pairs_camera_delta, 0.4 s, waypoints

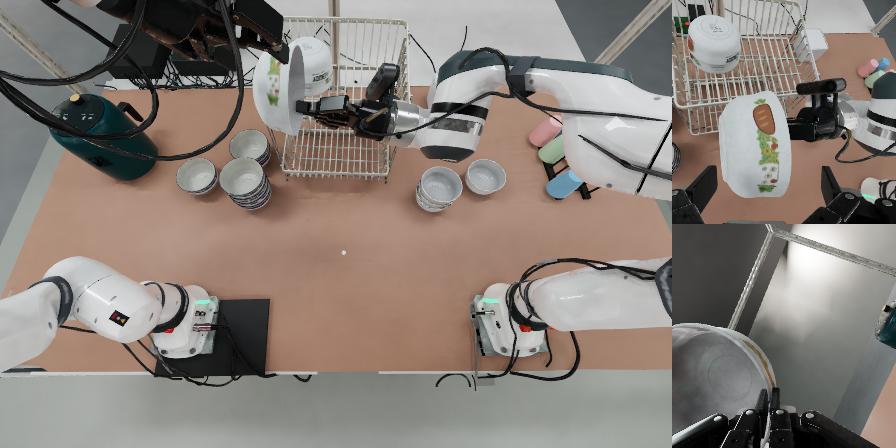R -67 -231 519, -98 -11 -18, -17 -6 98, 7. L -103 -222 357, 44 -7 89, 89 16 -43, 89. Camera 936, -2 -36 -93

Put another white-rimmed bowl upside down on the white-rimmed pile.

R: position x=+0 y=+0 z=-1 rotation rx=-0.1 ry=-0.2 rz=+0.0 grip=-7 | L: position x=+2 y=-6 z=+40 rotation rx=-0.4 ry=+1.2 rz=+0.3 grip=+1
